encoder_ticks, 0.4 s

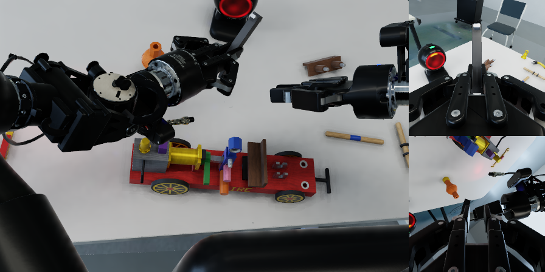R joints 109 -48 -37 112 -42 6 9, 348 -54 278, 32 74 -59, -53 65 54, 23. L joints -85 29 28 -95 -106 -26 -3, 449 6 243, 57 -76 -30, -76 -63 15, 15. Camera 3 197 883, 41 -18 -89, -9 -98 16
3293,1503,1631,3327,1570,2115,2152,23,1077,2380,2368,972,845,1748,2009,15

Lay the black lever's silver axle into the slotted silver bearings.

3371,1519,1626,3365,1533,2212,2142,25,1077,2380,2368,972,845,1748,2009,0
